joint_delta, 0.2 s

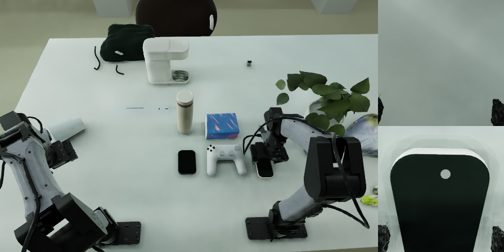R joints -2 92 52 -53 0 -1, 240 -289 22, -6 -1 -100, -2 -100 1, 83. L joints 39 70 64 -70 0 5, 184 434 160, 19 16 -97, 55 -83 -3, 93. Camera -118 35 826, 55 -3 -83, -4 -100 2

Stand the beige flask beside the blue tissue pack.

R494469524485491486501 L503525531480521462501
